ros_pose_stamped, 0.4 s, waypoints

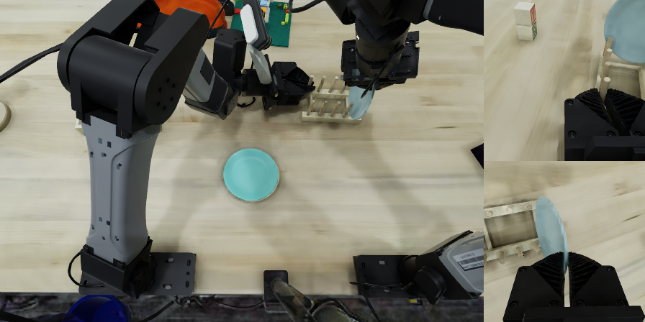R 334 -181 130, 28 -41 -87, -19 -91 36, 4. L 398 -87 41, 16 -96 -21, -99 -17 3, 7. Camera 22 57 530, 36 1 -93, 1 -100 -1
right_pose: {position: {x: 0.3340, y: -0.1813, z: 0.1305}, orientation: {x: 0.965, y: -0.067, z: 0.159, w: 0.199}}
right_gripper: {position: 0.0045}
left_pose: {position: {x: 0.3976, y: -0.0871, z: 0.0414}, orientation: {x: 0.600, y: -0.497, z: 0.472, w: 0.412}}
left_gripper: {position: 0.0067}

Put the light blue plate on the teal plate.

right_pose: {position: {x: 0.3365, y: -0.1797, z: 0.1971}, orientation: {x: 0.961, y: -0.074, z: 0.185, w: 0.190}}
right_gripper: {position: 0.0000}
left_pose: {position: {x: 0.4005, y: -0.0846, z: 0.0416}, orientation: {x: 0.605, y: -0.493, z: 0.473, w: 0.410}}
left_gripper: {position: 0.0000}
